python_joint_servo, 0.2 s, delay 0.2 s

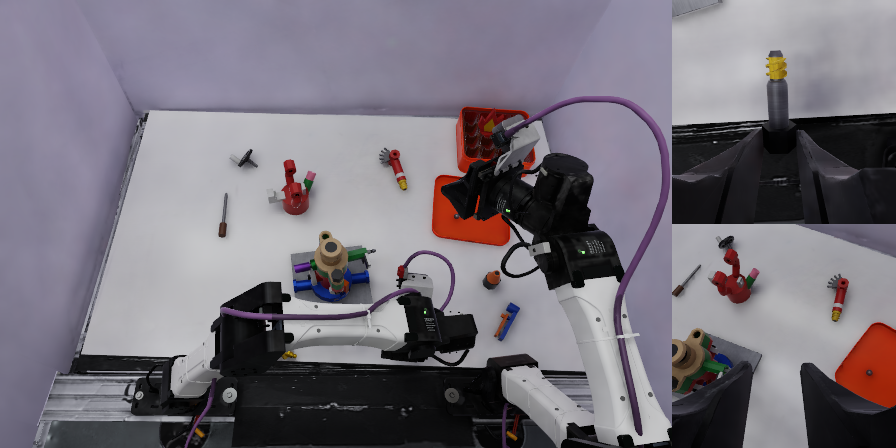R joints 7 55 66 -32 -25 0, 284 -194 340, 79 53 -31, 51 -85 -14, 34. L joints -83 124 103 -64 -23 -76, 86 -113 69, 41 -1 -91, -10 -100 -3, 23. Camera -166 15 965, 51 0 -86, 0 -100 0
right.servo_j([0.118, 0.959, 1.155, -0.554, -0.441, 0.007])
right.gripper.move(0.034)
left.servo_j([-1.451, 2.161, 1.793, -1.124, -0.404, -1.335])
left.gripper.move(0.023)

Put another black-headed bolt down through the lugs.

left.servo_j([-1.307, 1.929, 1.738, -1.164, -0.196, -1.392])
left.gripper.move(0.000)
